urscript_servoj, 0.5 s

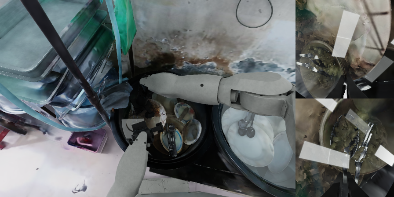R joints -66 -16 105 69 43 54 28, 501 107 755, -31 30 -90, -38 83 41, 8. L joints -18 3 -22 -114 -96 38 73, 391 85 771, 38 8 -92, -88 -28 -39, 4. Torso joints -261. Base. Head -3 60. Camera 166 58 1508, 49 -2 -87, -3 -100 0
servoj([-1.1439, -0.2745, 1.8292, 1.1961, 0.7569, 0.9440, 0.4974]) # right
rq_move(233) # right
servoj([-0.3096, 0.0593, -0.3760, -1.9910, -1.6740, 0.6611, 1.2788]) # left
rq_move(243) # left
set_torso([-0.261])
set_base([0.000, 0.000, 0.0000])
set_head([-0.0517, 1.0483])

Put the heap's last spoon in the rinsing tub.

servoj([-1.2668, -0.3326, 1.9250, 1.2697, 0.6428, 0.9451, 0.4931]) # right
rq_move(252) # right
servoj([-0.3097, 0.0593, -0.3764, -1.9911, -1.6723, 0.6609, 1.2826]) # left
rq_move(248) # left
set_base([0.000, 0.000, 0.0003])
